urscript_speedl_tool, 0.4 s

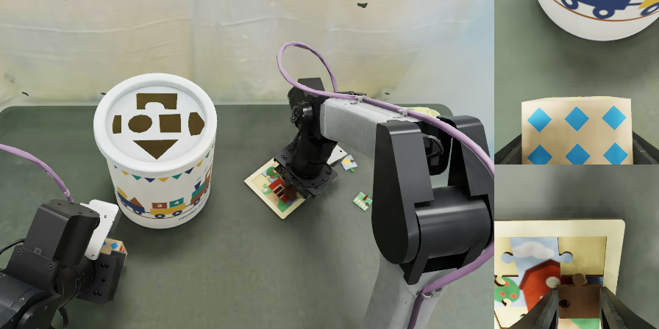R 163 690 363, -1 100 1, 68 1 -73, 28. L -168 634 192, 10 87 48, 98 1 -22, 55. Camera 713, 8 86 51, 100 -10 0

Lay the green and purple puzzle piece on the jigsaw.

speedl(in_tool([-0.001, 0.000, -0.001, 0.00, 0.00, 0.00]), a=5) # right
rq_move(191) # right
speedl(in_tool([-0.020, 0.001, 0.031, 0.01, 0.00, 0.00]), a=5) # left
rq_move(112) # left
